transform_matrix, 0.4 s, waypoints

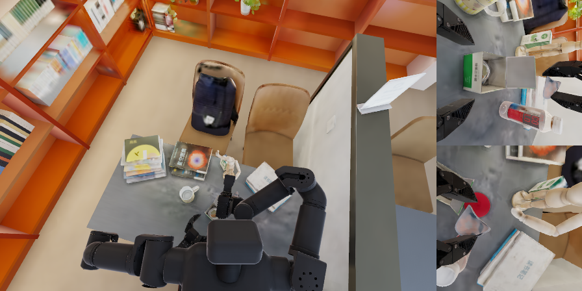R 287 -30 169, 31 -19 -93, -13 -98 16, 64. L 175 93 64, 70 -50 -51, -58 -82 0, 98. Camera 79 45 1292, 41 3 -91, 9 -100 1
right matrix: 0.942 -0.131 0.310 0.287 -0.073 -0.979 -0.191 -0.030 0.328 0.158 -0.931 0.169; gripper: 0.064
left matrix: 0.415 -0.578 0.703 0.175 -0.289 -0.816 -0.500 0.093 0.863 0.004 -0.506 0.064; gripper: 0.098

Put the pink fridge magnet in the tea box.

right matrix: 0.977 0.082 0.198 0.240 0.088 -0.996 -0.020 0.046 0.196 0.037 -0.980 0.149; gripper: 0.053
